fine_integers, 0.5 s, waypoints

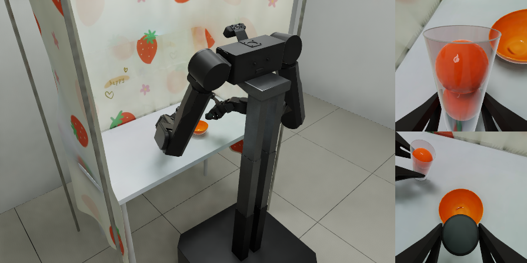R 470 -85 144, 70 38 -61, 47 -88 -1, 47. L 568 92 93, 56 -59 -59, -83 -43 -35, 46. Base. Camera -768 884 1104, 67 -48 -56, -58 -81 0
47012,-8492,14409,-25606,-6370,-12528,4680,56764,9215,9315,21487,-15740,13365,4557,0,0,0

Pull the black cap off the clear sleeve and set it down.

44541,-12961,10230,-26345,-5159,-12774,120,56078,7968,9314,21861,-18162,12072,0,-20,18,5
